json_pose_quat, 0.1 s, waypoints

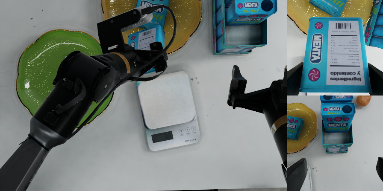R 323 -236 246, 64 -4 -77, -3 -100 2, 99. L 363 -18 153, 18 -37 -91, 18 -90 40, 80. Camera 288 -29 805, 0 2 -100, -4 -100 -2
{"right": {"position": [0.323, -0.236, 0.246], "rotation": [0.015, 0.939, -0.011, 0.342], "gripper": 0.099}, "left": {"position": [0.363, -0.018, 0.153], "rotation": [0.200, 0.971, 0.108, 0.071], "gripper": 0.080}}

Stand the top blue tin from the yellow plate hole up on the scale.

{"right": {"gripper": 0.100}, "left": {"position": [0.343, -0.025, 0.156], "rotation": [0.213, 0.957, 0.198, 0.002], "gripper": 0.070}}
